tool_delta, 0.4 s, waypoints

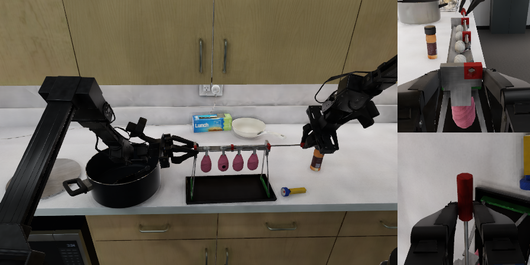R 337 402 677, -5 86 50, 4 50 -86, 14. L -13 415 671, 99 -10 4, 4 -1 -100, 38. Camera 591, 0 47 88, 100 0 0

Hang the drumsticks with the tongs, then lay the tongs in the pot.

R487502502499500499486 L500500500500500500492
